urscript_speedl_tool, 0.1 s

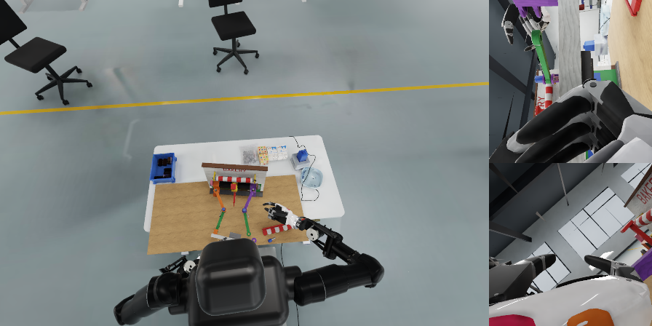R 97 1022 331, -90 -40 17, -15 66 74, 31, tips -25 118 189, -26 169 196, -32 130 140, -50 131 137, -69 135 136. L -94 1179 214, 67 -12 73, 0 99 17, 23, tips 25 125 189, 26 170 194, 33 132 138, 50 134 137, 68 137 134. Camera 1314, 0 87 49, 100 0 0

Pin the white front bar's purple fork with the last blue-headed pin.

speedl(in_tool([0.000, 0.000, 0.000, 0.00, 0.00, 0.00]), a=5) # right
rq_move(161) # right
set_thumb([0.000, 0.000, 0.000]) # right
set_index([0.000, 0.000, 0.000]) # right
set_middle([0.000, 0.000, 0.000]) # right
set_ring([0.000, 0.000, 0.000]) # right
set_little([0.000, 0.000, 0.000]) # right
speedl(in_tool([-0.016, 0.005, -0.018, -0.07, -0.04, 0.00]), a=5) # left
rq_move(255) # left
set_thumb([0.000, 0.000, 0.000]) # left
set_index([0.000, 0.000, 0.000]) # left
set_middle([0.000, 0.000, 0.000]) # left
set_ring([0.000, 0.000, 0.000]) # left
set_little([0.000, 0.000, 0.000]) # left
